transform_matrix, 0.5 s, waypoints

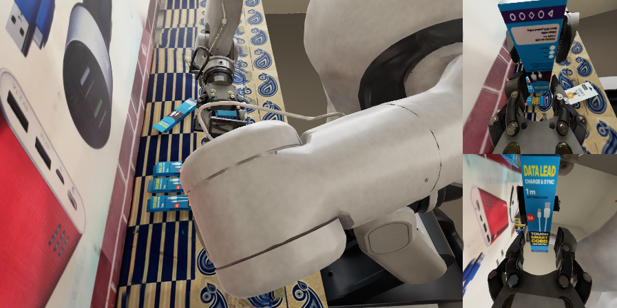R 275 -22 248, -3 99 -12, -98 -5 -21, 61. L 286 -7 198, 10 -95 -29, -97 -3 -22, 42. Camera 288 519 797, -4 -65 -76, -100 5 0
right matrix: 0.214 -0.977 -0.026 0.275 -0.111 -0.051 0.992 -0.022 -0.971 -0.209 -0.120 0.248; gripper: 0.061
left matrix: -0.203 -0.974 0.100 0.286 -0.303 -0.035 -0.952 -0.007 0.931 -0.224 -0.288 0.198; gripper: 0.042

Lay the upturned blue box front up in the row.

right matrix: 0.217 -0.976 -0.024 0.274 -0.115 -0.050 0.992 -0.022 -0.969 -0.212 -0.123 0.248; gripper: 0.035
left matrix: -0.203 -0.974 0.099 0.286 -0.303 -0.034 -0.952 -0.006 0.931 -0.223 -0.288 0.198; gripper: 0.036
